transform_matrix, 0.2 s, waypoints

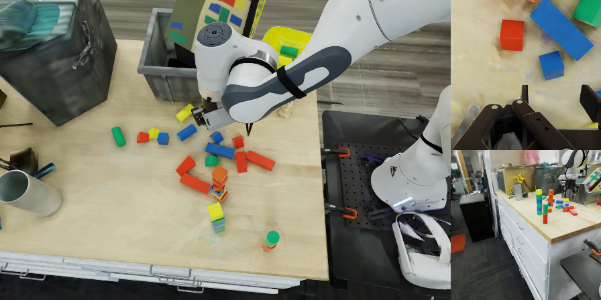R 571 -109 77, 1 -3 -100, 89 45 -1, 60. Camera 508 364 824, 4 -45 -89, -100 -8 0
matrix: -0.451 0.893 0.009 0.571 0.892 0.451 -0.029 -0.109 -0.030 -0.005 -1.000 0.077; gripper: 0.060

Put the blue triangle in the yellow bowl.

matrix: -0.443 0.896 -0.005 0.578 0.896 0.443 -0.005 -0.102 -0.002 -0.007 -1.000 0.068
